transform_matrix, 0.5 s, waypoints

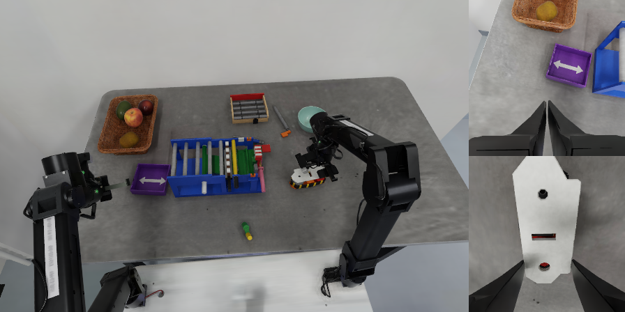R 336 -303 59, 2 -13 -99, 99 14 1, 52. L 233 349 227, 57 7 -82, 15 -99 2, 0. Camera -134 23 865, 57 -4 -82, -8 -100 -1
right matrix: -0.136 0.990 0.025 0.336 0.981 0.138 -0.135 -0.303 -0.137 0.006 -0.991 0.059; gripper: 0.052
left matrix: 0.808 0.149 0.569 0.233 0.131 -0.989 0.074 0.349 0.574 0.015 -0.819 0.227; gripper: 0.000

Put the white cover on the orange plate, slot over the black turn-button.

right matrix: -0.140 0.990 0.019 0.335 0.981 0.141 -0.135 -0.303 -0.136 -0.001 -0.991 0.043; gripper: 0.011
left matrix: 0.808 0.150 0.569 0.233 0.131 -0.989 0.074 0.349 0.574 0.015 -0.819 0.227
